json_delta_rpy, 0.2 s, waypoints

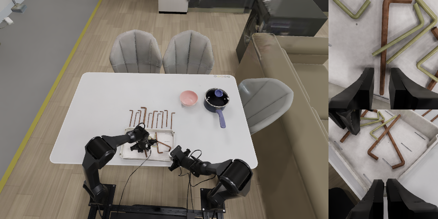R 203 -80 54, 48 50 -72, 72 -69 0, 2. L 248 91 21, 0 1 -100, 35 -94 -1, 19. Camera -140 -42 1045, 56 2 -83, 4 -100 0

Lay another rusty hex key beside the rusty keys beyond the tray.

{"right": {"position": {"x": -1.0, "y": -1.0, "z": -1.7}, "rotation": {"roll": -0.4, "pitch": 0.5, "yaw": 0.0}, "grip": 0.03}, "left": {"position": {"x": 0.0, "y": 0.2, "z": -7.4}, "rotation": {"roll": -0.1, "pitch": -0.2, "yaw": -0.1}, "grip": 0.25}}
